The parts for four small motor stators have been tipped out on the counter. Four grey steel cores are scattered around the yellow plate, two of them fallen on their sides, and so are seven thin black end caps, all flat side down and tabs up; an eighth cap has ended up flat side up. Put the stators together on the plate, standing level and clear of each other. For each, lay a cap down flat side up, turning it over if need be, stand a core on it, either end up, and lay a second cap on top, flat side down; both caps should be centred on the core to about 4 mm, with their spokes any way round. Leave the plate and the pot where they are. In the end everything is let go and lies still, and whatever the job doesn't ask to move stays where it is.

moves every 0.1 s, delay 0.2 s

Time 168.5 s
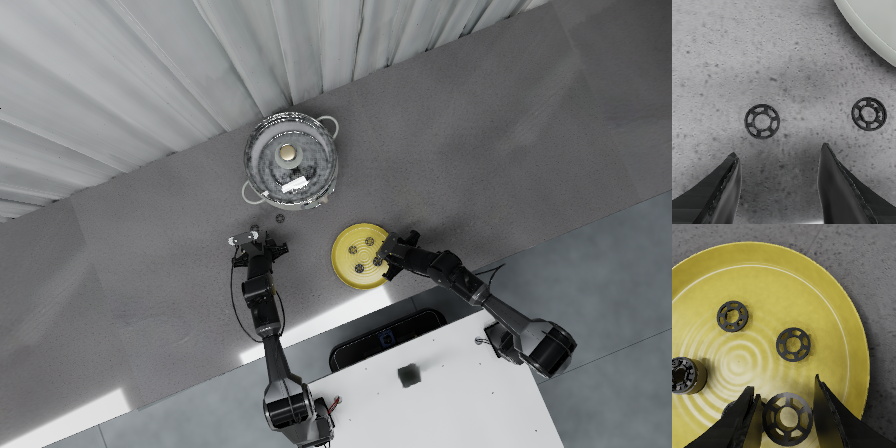C587 R535788247447583519556517581025 L451787254484583553596500529038

R495498506 L496500501
R495498506 L496499501
R496498505 L496500501
R497497504 L496500501
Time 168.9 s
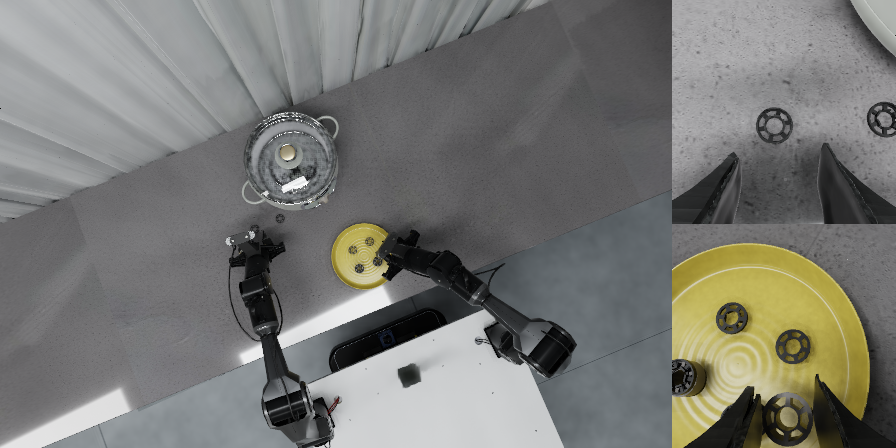C587 R535788247447582520556517581025 L450788254483583553595500530038

R498496503 L496500501
R498497502 L497500500
R499498501
hold
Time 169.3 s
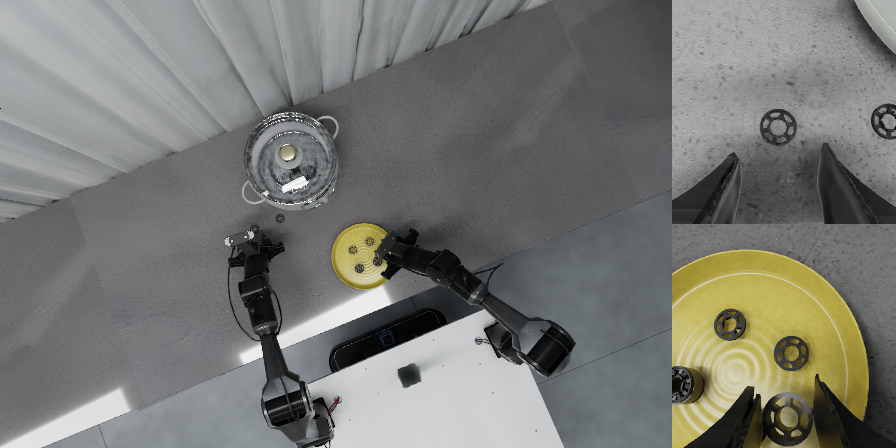C587 R534788248446582521556516581025 L449789254483583553595500530038

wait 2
R497500502 L499500505
R494500504 L497500510
R488501507 L495504516
R485503510 L494509519
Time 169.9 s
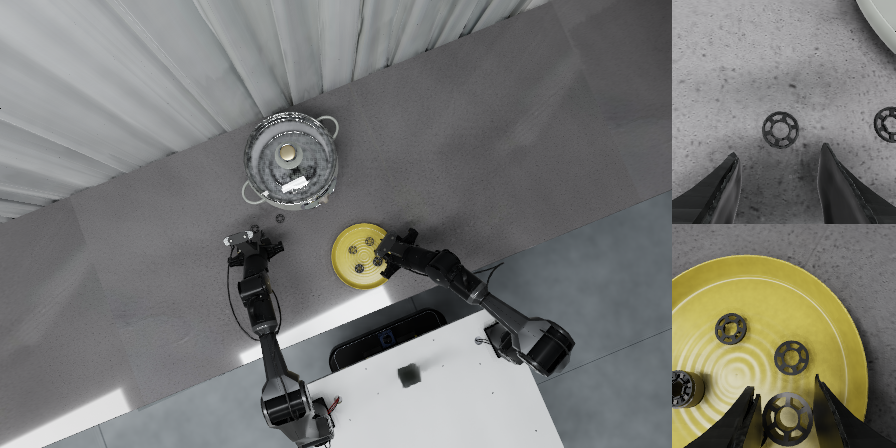C587 R533788248446581521556516581025 L448789255483582554595500531038

R484507510 L496516514
R485511509 L498520508
R490514505 L500515503
R494514503 L500508502
